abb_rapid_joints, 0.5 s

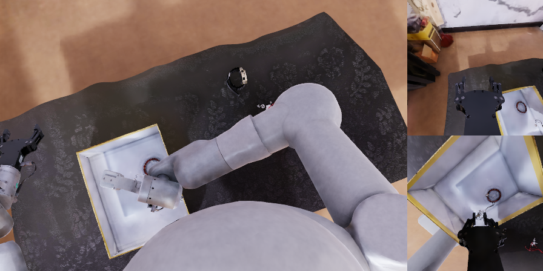R joints 54 0 -110 -85 111 42 -54, 220 108 124, 9 14 -99, 84 -55 0, 23. L joints 17 33 -12 -104 -26 39 -16, 456 365 265, 78 -15 -60, -17 -99 2, 69. Camera 142 -6 1194, 17 -6 -98, -32 -95 0
T_ROB_R: MoveAbsJ [53.8,0.0,-110.4,-85.1,110.8,41.5,-54.1], vmax, fine, tool0;
T_ROB_R: g_MoveTo 22.7;
T_ROB_L: MoveAbsJ [16.7,33.2,-12.1,-104.2,-26.3,38.6,-16.2], vmax, fine, tool0;
T_ROB_L: g_MoveTo 69.4;

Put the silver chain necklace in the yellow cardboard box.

T_ROB_R: MoveAbsJ [46.9,-3.1,-111.8,-74.4,97.9,42.1,-44.4], vmax, fine, tool0;
T_ROB_R: g_MoveTo 19.9;
